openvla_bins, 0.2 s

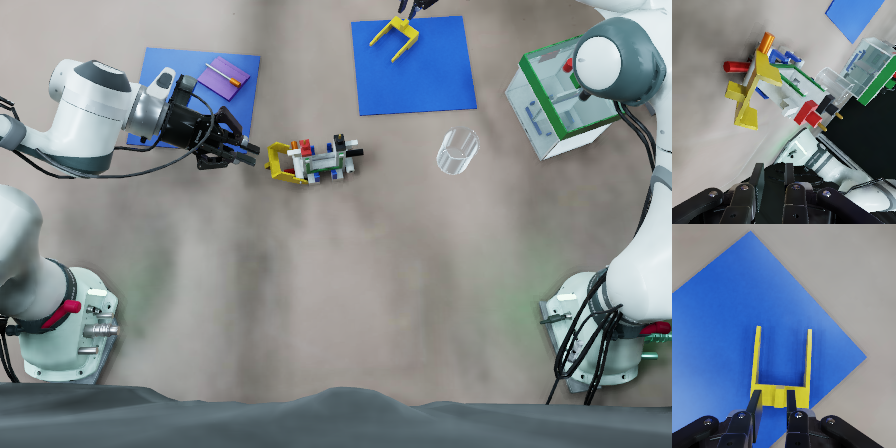R 159 -475 1232, -15 46 88, -79 -58 17, 23. L -165 -135 1071, 88 32 34, 46 -73 -51, 21. Camera 1146, 1 -29 -96

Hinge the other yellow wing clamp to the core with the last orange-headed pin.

131 125 129 129 129 130 69 130 127 126 140 133 139 61
